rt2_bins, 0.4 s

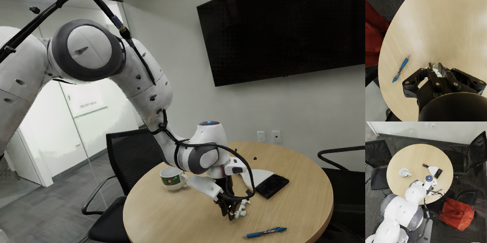R 546 -213 29, 0 0 -100, 37 93 0, 27. Camera -14 -514 560, 79 56 -25, 52 -83 -23

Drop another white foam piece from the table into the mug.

0 128 128 120 128 128 128 175
